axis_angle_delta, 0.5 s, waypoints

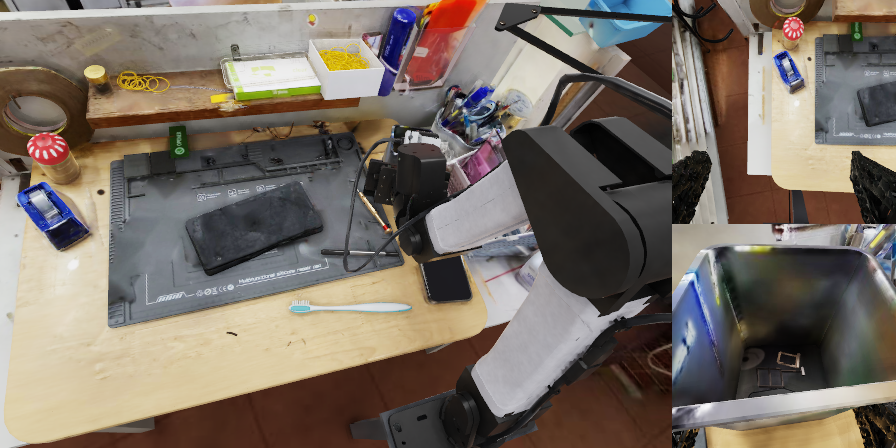R 412 -307 31, 79 -35 -51, -40 -92 2, 94. L 274 285 327, 50 2 -87, -1 -100 -2, 94. Camera 53 2 565, 45 -25 -86, -27 -95 13

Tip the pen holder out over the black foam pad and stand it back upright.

right position: 1.2 -0.3 1.0; rotation: 0.03 -0.85 0.52 2.1; gripper: 9.4
left position: 0.0 0.0 0.0
